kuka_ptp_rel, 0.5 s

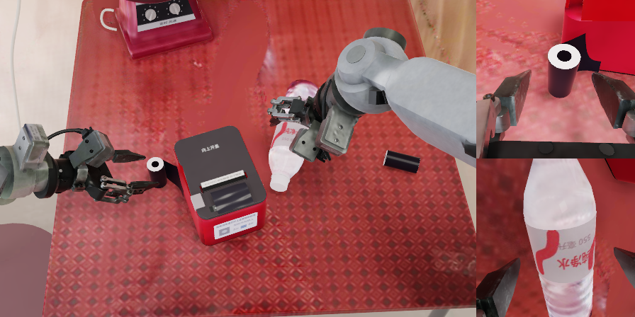R joints -142 -66 82 61 -5 26 -32, 700 -112 51, 33 24 -91, 29 89 34, 88. L joints 11 -49 22 -64 -32 13 54, 641 148 47, 34 -75 -57, -91 -42 1, 58. Camera 113 20 914, 53 -3 -85, -5 -100 0

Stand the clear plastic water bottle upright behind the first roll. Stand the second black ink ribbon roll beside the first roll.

R: PTP_REL {A1 -1.95, A2 -1.51, A3 -0.06, A4 -2.67, A5 -0.45, A6 0.29, A7 1.06}
L: PTP_REL {A1 -0.14, A2 -1.98, A3 0.59, A4 1.53, A5 0.57, A6 -0.41, A7 -0.80}
L: GRIP(60.2)
